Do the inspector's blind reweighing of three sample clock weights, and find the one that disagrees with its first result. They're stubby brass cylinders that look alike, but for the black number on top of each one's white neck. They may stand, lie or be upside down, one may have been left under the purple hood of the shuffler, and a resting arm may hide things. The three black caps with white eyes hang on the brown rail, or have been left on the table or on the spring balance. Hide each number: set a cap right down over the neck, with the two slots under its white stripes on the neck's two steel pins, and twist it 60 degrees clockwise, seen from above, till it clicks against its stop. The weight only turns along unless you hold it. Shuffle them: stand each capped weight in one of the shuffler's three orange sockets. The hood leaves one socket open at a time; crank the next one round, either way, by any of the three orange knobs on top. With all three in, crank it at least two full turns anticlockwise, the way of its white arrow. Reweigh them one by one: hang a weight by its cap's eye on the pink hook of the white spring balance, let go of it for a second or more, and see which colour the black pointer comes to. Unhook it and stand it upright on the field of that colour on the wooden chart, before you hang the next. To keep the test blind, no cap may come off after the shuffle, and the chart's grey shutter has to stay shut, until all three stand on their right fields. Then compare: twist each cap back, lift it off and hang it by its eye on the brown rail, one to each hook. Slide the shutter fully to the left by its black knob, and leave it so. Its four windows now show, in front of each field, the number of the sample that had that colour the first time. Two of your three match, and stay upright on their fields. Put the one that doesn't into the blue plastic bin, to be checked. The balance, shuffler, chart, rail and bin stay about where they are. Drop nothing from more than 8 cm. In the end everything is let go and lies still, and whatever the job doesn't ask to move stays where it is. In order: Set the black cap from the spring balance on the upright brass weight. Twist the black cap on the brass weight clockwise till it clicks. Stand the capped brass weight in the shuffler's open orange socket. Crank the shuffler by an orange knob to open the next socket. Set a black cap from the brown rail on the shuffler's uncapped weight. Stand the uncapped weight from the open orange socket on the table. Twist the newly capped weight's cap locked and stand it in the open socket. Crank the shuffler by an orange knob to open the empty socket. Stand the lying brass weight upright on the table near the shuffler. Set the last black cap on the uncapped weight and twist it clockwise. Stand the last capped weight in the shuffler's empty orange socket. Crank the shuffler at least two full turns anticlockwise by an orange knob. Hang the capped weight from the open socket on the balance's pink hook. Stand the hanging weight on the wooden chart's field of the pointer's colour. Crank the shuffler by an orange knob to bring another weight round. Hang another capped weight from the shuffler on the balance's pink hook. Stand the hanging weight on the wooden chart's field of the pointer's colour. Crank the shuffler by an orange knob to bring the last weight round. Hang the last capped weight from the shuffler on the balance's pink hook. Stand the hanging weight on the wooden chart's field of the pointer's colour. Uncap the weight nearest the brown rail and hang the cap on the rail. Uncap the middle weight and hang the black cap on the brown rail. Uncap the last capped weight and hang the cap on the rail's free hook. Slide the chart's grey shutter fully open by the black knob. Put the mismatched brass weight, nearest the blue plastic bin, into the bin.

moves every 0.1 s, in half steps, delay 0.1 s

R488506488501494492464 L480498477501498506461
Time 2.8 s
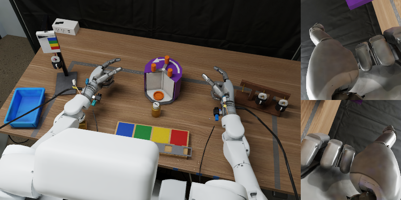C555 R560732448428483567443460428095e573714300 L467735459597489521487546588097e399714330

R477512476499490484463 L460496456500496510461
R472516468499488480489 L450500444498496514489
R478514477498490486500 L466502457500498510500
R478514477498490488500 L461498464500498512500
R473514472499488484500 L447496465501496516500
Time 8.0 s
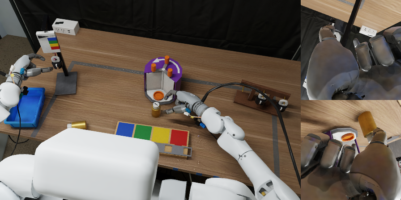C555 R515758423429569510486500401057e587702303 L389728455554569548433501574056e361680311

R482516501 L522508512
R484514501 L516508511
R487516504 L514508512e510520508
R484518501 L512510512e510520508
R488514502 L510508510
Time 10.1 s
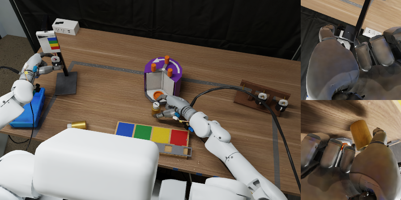C555 R506766424429569510486499401057e581707306 L397732461554569548433501574056e364685318

R500500502500500500460 L500500500500498500460
R500502500500500500467 L502498500500500498464
R500500500500500500467 L502500500500500498464
R500500500500500500467 L500500500500500500464
hold
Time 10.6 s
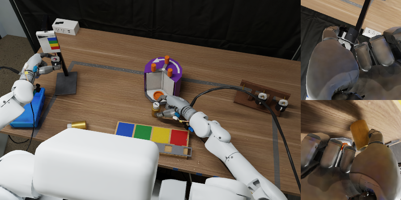C555 R506766424429569510486500401037e581707305 L397732461554569548433501574039e364685317

hold
R500480500 L500494498
R500458500 L500490498
R492458503500514500490 L501488494
R483472509502530500490 L502490487
R469486499500532502490 L502488479
R463488496501532504490 L504484475
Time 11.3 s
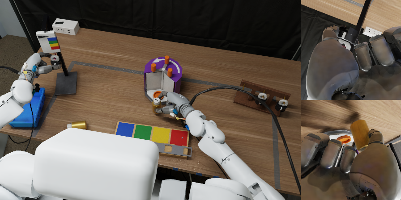C555 R505760425432571520472499404037e579709302 L397730460554569548433501574039e363684316

R468488502500534502490 L504484467
R465488500500532502490 L505490459
R465488498501532504490 L503498471
R467490500501534504490 L500502488
R465492500500534502490
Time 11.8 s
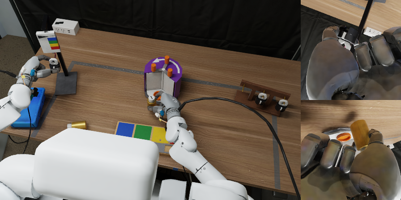C555 R500758427441570541443500418037e565718299 L398727453554569548433501574039e361681310

R465494500500532502490
R472512501500524502490
R482528499498516500490
R491534497498512500490
R492522499500510500490
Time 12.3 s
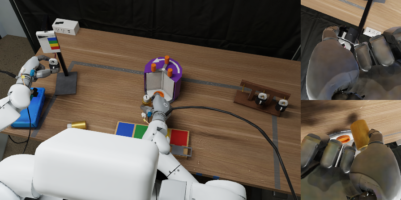C555 R494760428452570553426500433037e548723300 L398727453554569548433501574039e361681310

R496518499
R500516500
R502514500
R502514500
R500514502
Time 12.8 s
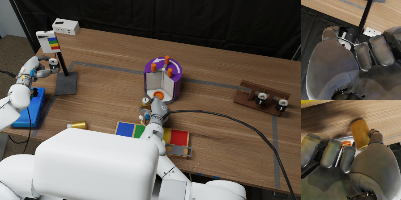C555 R494765428453570555424500435037e544724299 L398727453554569548433501574039e361681310

R500510502
hold
hold
R502502498
R502502498
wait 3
L507500470500502500490
L514502443500504500490
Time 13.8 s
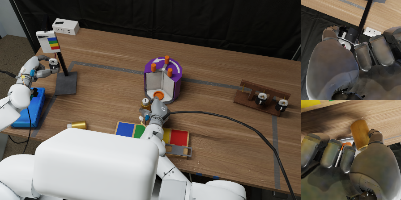C555 R493766428453569555424500435037e543724299 L398727452554569548433501574039e361681309

L518508428500506500490
L511506449
L528506461498506500490
L548506459500510500490
L559508455500512500490
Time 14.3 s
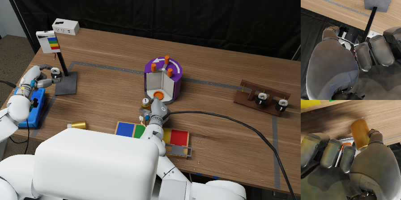C555 R493766428453569555424500435037e543724298 L404728439556569546436501577039e360680299

L539510469500508500490
L545508478500508500490
L560510481500512500490
L575512479500514500490
L553506487500510502490
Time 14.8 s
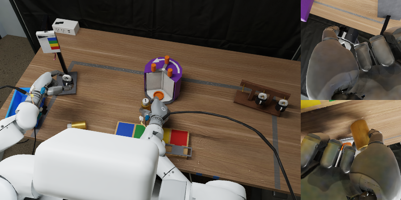C555 R493766428453569555424500435037e543724298 L417730432560569541443501582039e360680298

L555506488500510502490
L563508489500512502490
L577510485500514500490
L553506489500510500490
L553506489500510500490
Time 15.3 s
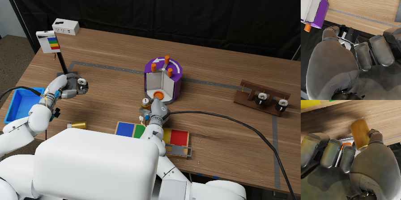C555 R493766428453569555424500435037e543724298 L432732429564569535451501587039e360680302

L563508489500512502490
L575510485500514500490
L553506491500510500490e509518515
L553506491500510500490
L563506489500512500490
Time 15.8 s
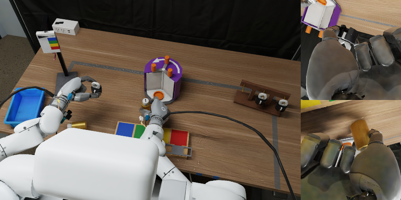C555 R494766428453569555424500435037e543724298 L446733426566569529459500591039e362683307

L573508485500514500490
L553506489500510500490
L545506490500508500490
L541506493500506500490
L539504493500506500490
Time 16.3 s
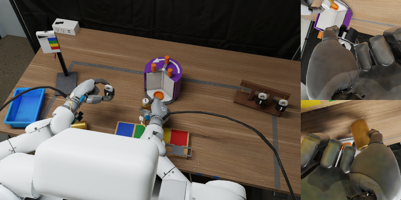C555 R494766428453569555424500435037e543724298 L459735423568569524467500594039e364688311

L532502495500506500490
L526502496
L520504497500504500490
L517502495
L516502497500504500490
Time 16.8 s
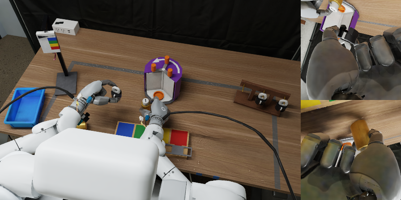C555 R494766428453569555424500435037e543724298 L465736422569569521471500596038e366691313

L516502497
L516502497500504500490
L510504498
L504502501
hold
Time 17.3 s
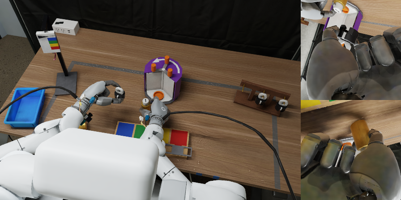C555 R494766428453569555424500435037e543724298 L469736421570569519473500596038e367692314

hold
hold
hold
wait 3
R500500500500500500525 L526508508500486498490
R500500500500500500525 L551514513499472496490
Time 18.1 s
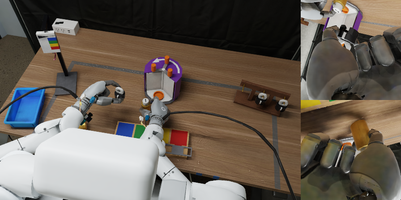C555 R494766428453569555424500435037e544723298 L469737422569569521471500596038e370694314

R500506502500486502521 L577514509496470490490
R501506504503474504500 L579512511496470490490
R512502508506470501500 L577514513499468492490
R508496511509470503500 L575516513497468492490
R508496509504482501500 L549512504497484494490
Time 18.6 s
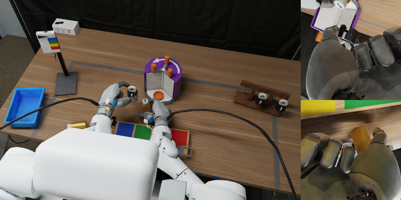C555 R492769427442568546437498422056e554722298 L483741427563566541444503583038e392714316

R510500508502486500500 L541512505497486496490
R499498508504482501500 L531516513500478498490
R508500509504482501500 L546516506497482494490
R507498507504488499500 L527514503498490498490
R506494509 L511516504500494500490
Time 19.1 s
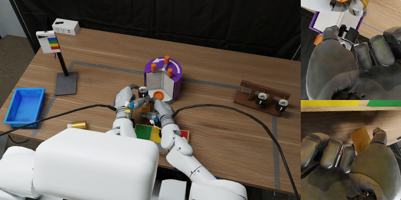C555 R493770427435566537450499414056e562719299 L494744429559564549432506573038e413722316

R501494506 L503520504
R499494504 L504522499
R499494504 L502520500498498500490e517506483
R501494504 L500518500e519506480
R499496504 L502520498
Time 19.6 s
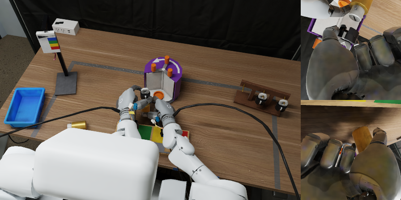C555 R494770428435566537451500413056e563719300 L495747430558564550431506572038e417723315

L498520498500496500490
L498514500
L498510498
L498504498
hold
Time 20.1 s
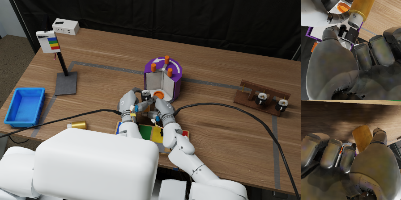C555 R494770428435566537451500413056e563719300 L496750429557564551430506571038e419724313

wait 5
R498498498 L496504499500498502490
R493496497 L493506497503494504490
R493496497 L495510497
R495498497 L501514494
L502516498
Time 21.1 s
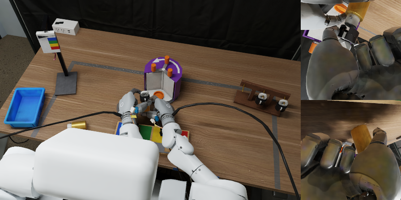C555 R493769428435566537451500413056e563719300 L494752429554565554427504569038e421724312

L502516498e511502484
L502518498e513502481
L501522496
L499526496
L497532496
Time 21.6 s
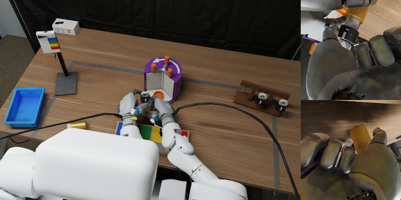C555 R493769428435566537451500413056e563719300 L495753430555563555427503569038e422724310

L497536494
L497538492492500503490
L494538491492500503490
L494536489492502503490e504502487
L494536489492502503490e504502487
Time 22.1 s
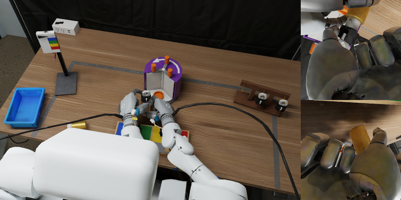C555 R493769428435566537451500413056e563719300 L496753430556561556428503569038e423724310

L492536489490500502490
L492536489490500504490
L492536489492500503490
L492536489492500503490
L492536487490500504490
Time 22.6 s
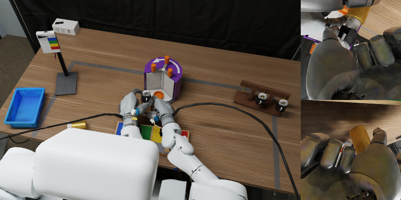C555 R493769428435566537451500413056e563719300 L496753431556561556428503569038e424724309

L492536487490500504490
L492536489490500504490
L492536489492500503490
L492536487492500503490
L492536487490500504490
L492536489490500504490
L492520489490500504490
L492504487490500504490
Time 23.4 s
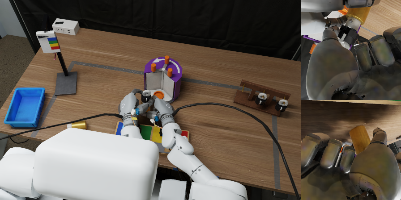C555 R493769428435566537451500413056e563719300 L496753430556562555428503569038e424724309

L494490491494500503490
L502462498
L502474500
L502488502
hold
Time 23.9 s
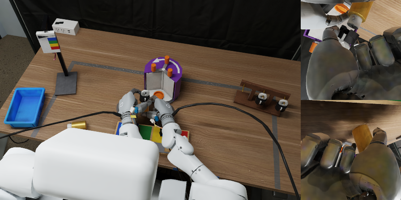C555 R493769428435566537451500413056e563719300 L494751429555564553428505569038e423724308

hold
R496504499500486500500 L500500500507498493490
R491508497500470500500 L500502498514496485490
R503508504500478498500 L495512495508498490490
R507504507500494498500 L495516495508498490490
L494508499516496485490
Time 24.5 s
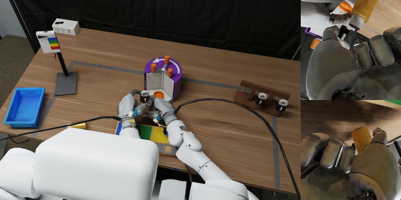C555 R492770428430566528463500407056e567716303 L495750429559556559427505568038e423725305

L493514497508496490490e514500475
L495514497e513500481
L500506498
hold
hold
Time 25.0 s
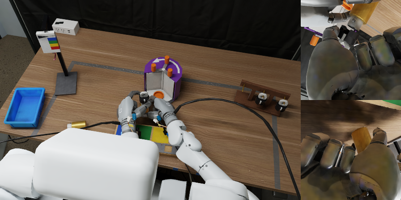C555 R492770427430566528463500407056e567716303 L494752429560549563426505567038e425725302

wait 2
L498502498498496500490
L495502497496492501490
L497508496498494500490
L500512498e524498484
L500518500e523498482
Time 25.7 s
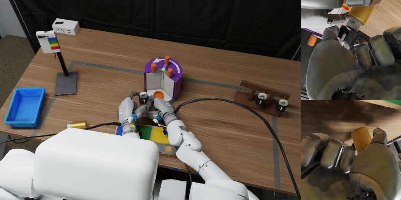C555 R492770427430566528463500407056e567716303 L494752428558550564424505565038e427725301

L498524498
L496522501
L498518500
L500516500
L500510502e518498489
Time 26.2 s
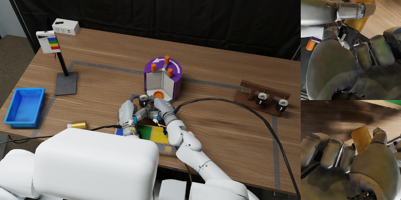C555 R492770427430566528463500407056e567716303 L494757428558550564424506564038e430724299

L500504502e518498489
L496504501
L496504501
hold
hold
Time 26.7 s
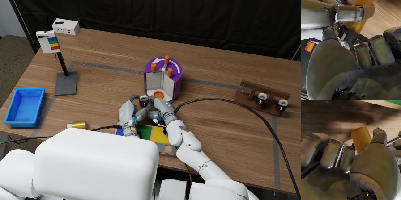C555 R492770427430566528463500407056e567716303 L494758428558550564424506564038e432724298

hold
L500500500500500500521
L500500500500500500521
L500500500500500500518
hold
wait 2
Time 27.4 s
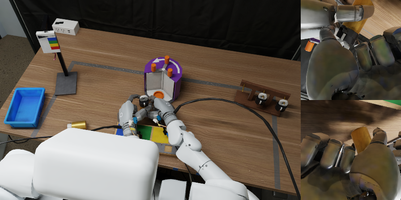C555 R492770427430566528463500407056e567716303 L494758428558550564424506564053e431724298

hold
L500500498492506510500
L498498498485510521500
L494488501486512523500
L498486502485512521500
L499484504488512522500
L501484504488512522500
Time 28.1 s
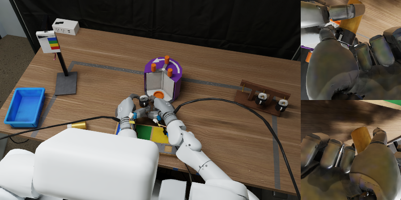C555 R492770427430566528463500407056e567716303 L492759427552568551429502570053e427725301

L503486504494508513500
L505486503
L504494499
L500498500
hold
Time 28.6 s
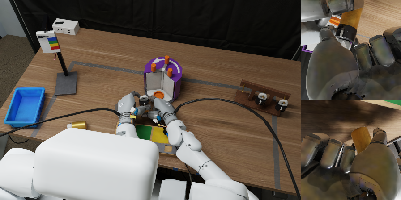C555 R492770427430566528463500407056e567716303 L492758428549574546432499574053e424725306

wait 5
R500500500500500500460 L500500500500500500460
R500500500500500500460 L500500500500500500460
R500500500500500500467 L500500500498500500462
R500500500500500500467 L500502500498500500462
R500500500500500500467 L500500500500500500462
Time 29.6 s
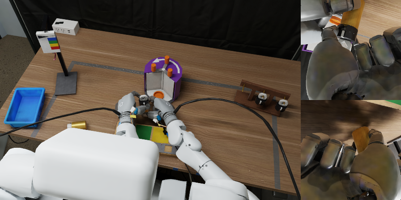C555 R492770428430566528463500407037e568716304 L493757428549574545432500574040e423724306

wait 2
R500500500500490500490 L498500500500516500490
R500500500500480500490 L498500500500534500490
R502500500500474500490 L496498503500540500490
R500500500500474500490 L494498503500540500490
R500500500500476500490 L492498503500540500490
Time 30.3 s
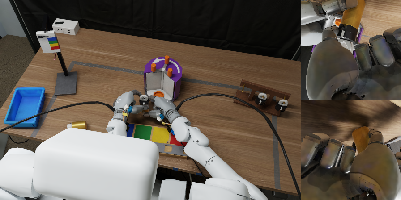C555 R492770428427566518476500403037e570713308 L493757428558574533451500587040e410722310

R498500500500476500490 L492498503500540502490
R500500500500474500490 L493498505502540502490
R500500500500474498490 L493500507502540502490
R498500502500476498490 L493500507500540502490
R498500502500476500490 L492500510500540502490
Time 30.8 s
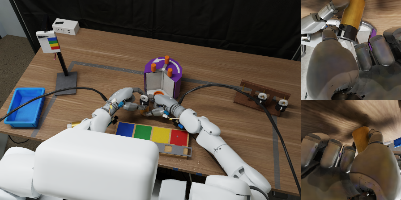C555 R492770427425566501498499400037e572708317 L493757427567574509486500599040e393715318

R498500502500486500490 L493500509500522502490
L495500509
R497500496
R497502494
R497500496
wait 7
R498500498500498500523
R498500498500498500523
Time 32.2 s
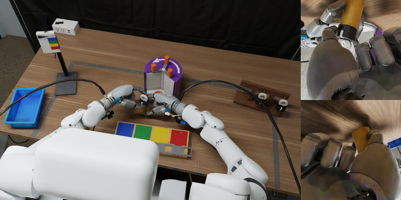C555 R492770428425566495506499400037e570706323 L492757428567574500500500600040e390711325

R498500498500500500519
R505502505
R507502507
R507502507
R507502505
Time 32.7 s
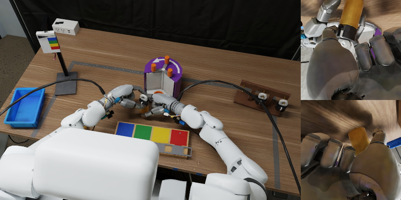C555 R491770427425566494507499400053e571706322 L492757428566575500500500600040e390711325

R526480496
R544460486
R554448484
R530464487
R531466493499498496500
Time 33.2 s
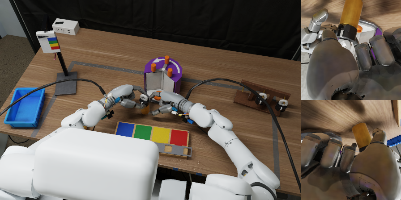C555 R500763425425566495506500400053e578704318 L492757428567574500500500600040e390711325

R543460492496498490500
R553452499498500488500
R541436505495498481500 L500478500
R532422509491496473500 L500456500
R519408517495496468500 L511446504502484498490
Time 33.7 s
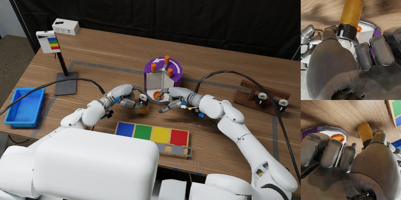C555 R511754423435575489507492401053e586697316 L491756428566575500499501600040e390711324

R510412521495496468500 L522450508504468497490
R499418518493496469500 L534458498502464498490
R497424517493496469500 L540462495499466496490
R491424516493494469500 L540464497499466496490
R491426518490496467500 L538468499499464496490
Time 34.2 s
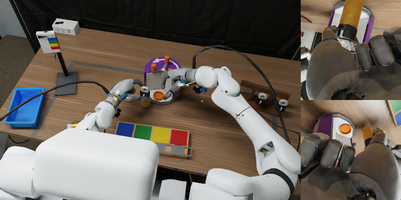C555 R514736427460589480505481402053e588686327 L494747432562576521469499595040e399717320

R491426520490496467500 L541472501501464496490
R491426520493494469500 L543478501501464496490
R497432519490496467500 L541492503500464498490
R497432519490498465500 L541500505500466498490
R496456515497498480500e481424544 L543506513500466498490
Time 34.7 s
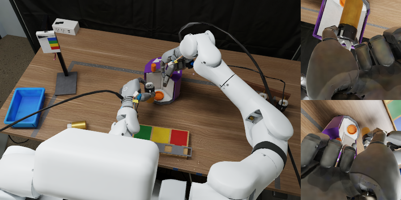C555 R514719430488595470501470405053e581672344 L500743434551575542438498578040e424723318

R497482509e507444515 L540510521498464498490
R512504500 L536510532498476498490e608476503
R504504497 L529504538500490500490e564478515
L515504538
Re507472503 L514500532
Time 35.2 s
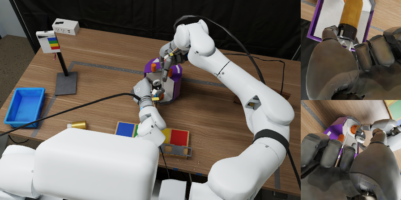C555 R514716432493595469500469405053e579663349 L507746440541576551423499564040e449719319

Re509466503 L513494526502498498490
R506500501 L512494520
L513494516
L508500509
Re504472501 L507504505
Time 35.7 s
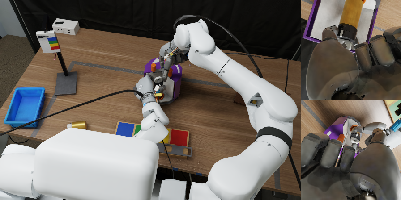C555 R514716432494595469500469405053e580659349 L509747445540576551422499563040e452717322

Re507468503 L505508503
R507498503 L504508501
L504502499
L506498499
L506496499
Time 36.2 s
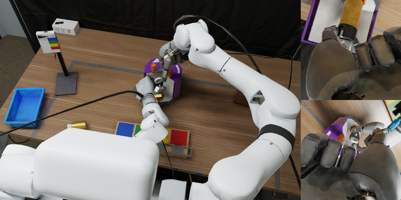C555 R513716432494595469500469405053e581656350 L509749446540576552422499563040e452717322

L506494501
L506494501e497500509
L506494501
L502492502
L500494502
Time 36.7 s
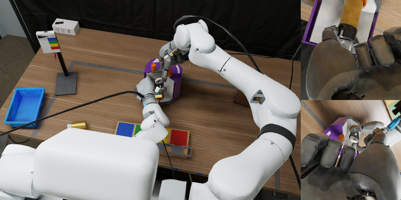C555 R514716432494595469500469405053e581656350 L509749446541575552422499563040e452717323

hold
hold
hold
hold
hold
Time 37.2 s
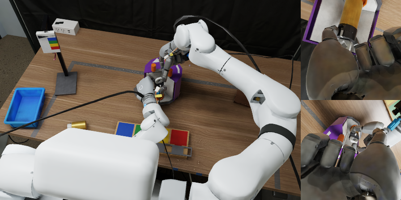C555 R514716432494595469500469405054e581656350 L509749446541575552422499563040e452717323

hold
R500500500500500500540 L500506500498500502490
R500500500500500500540 L498512502499500504490
R500500500500500500518 L500512502
L500506500
